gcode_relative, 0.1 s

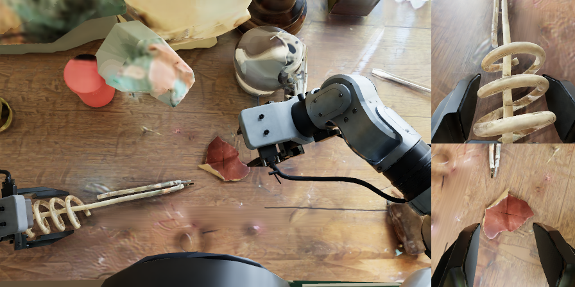R 254 -61 101, -20 57 -80, 95 30 -3, 45. L 147 219 25, 17 -82 -54, -98 -21 0, 55. Camera 129 18 689, 21 -5 -98, 4 -100 6

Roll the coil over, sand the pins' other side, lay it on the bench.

T1 G91 G1 X0.0 Y0.0 Z0.0 A0.0 B0.0 C0.0 S81.5
T2 G91 G1 X-0.3 Y0.4 Z0.2 A-0.1 B-0.1 C-0.1 S81.5
